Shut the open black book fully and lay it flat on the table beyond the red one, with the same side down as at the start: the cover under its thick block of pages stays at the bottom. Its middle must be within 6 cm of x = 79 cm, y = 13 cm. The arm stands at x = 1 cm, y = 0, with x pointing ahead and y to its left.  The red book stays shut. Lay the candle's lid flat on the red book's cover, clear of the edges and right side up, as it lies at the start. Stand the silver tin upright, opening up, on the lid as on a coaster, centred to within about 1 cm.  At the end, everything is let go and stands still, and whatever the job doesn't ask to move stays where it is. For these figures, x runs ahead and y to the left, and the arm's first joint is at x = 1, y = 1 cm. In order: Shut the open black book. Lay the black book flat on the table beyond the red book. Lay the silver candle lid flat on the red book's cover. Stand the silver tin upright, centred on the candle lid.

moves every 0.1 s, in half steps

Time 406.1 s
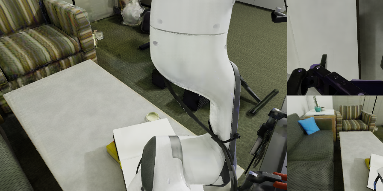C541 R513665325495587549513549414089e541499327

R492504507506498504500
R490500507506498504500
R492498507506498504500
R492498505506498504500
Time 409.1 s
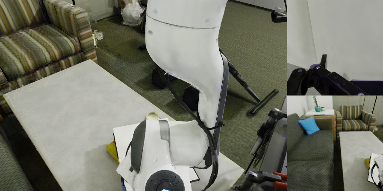C541 R504661338490585552510553415090e542496328

R506356564498500492500
R505358580498500492500
R500368600498500492500
R497380612497500492500
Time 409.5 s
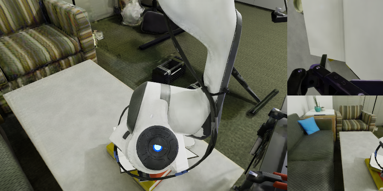C541 R500642350491585553510553416090e549482332

R499410610496500494500
R502436602496500494500
R504460590494500494500
R506478559494500494500
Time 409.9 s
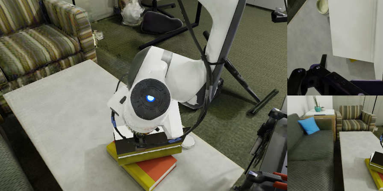C541 R499633367491585553509553416090e555475337

R498494558494498494500
R492504566496498494500
R489512581496498496500
R490516566494498496500
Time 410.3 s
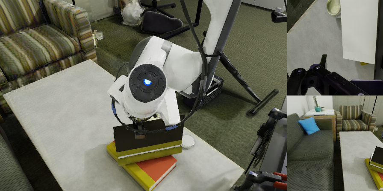C541 R498632375492584553510554416090e556476340

R490534568494498496500
R490548568494498496500
R485558575494498496500
R486552557494498496500
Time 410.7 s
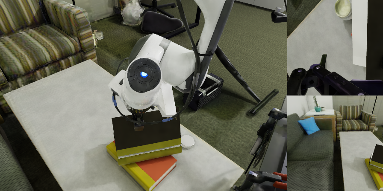C541 R497636387493584554510554416090e556481345

R489564553492498498500
R489574551492498498500
R489580553494498498500
R489586547494496498500
